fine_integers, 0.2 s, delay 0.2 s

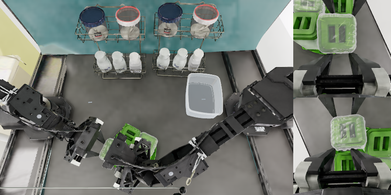R -201 88 127, 23 59 -77, 91 -40 -4, 29. L -160 165 116, -24 -52 -82, -92 40 1, 33. Camera -258 -1 701, 45 0 -89, -2 -100 -1
-20076,8819,12744,-22146,-14185,-7582,2946,-15997,16483,11585,14240,-21662,4310,3307

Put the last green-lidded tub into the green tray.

-20090,8471,11847,-22216,-13829,-7430,2902,-16635,15863,10607,14180,-21528,3938,3208
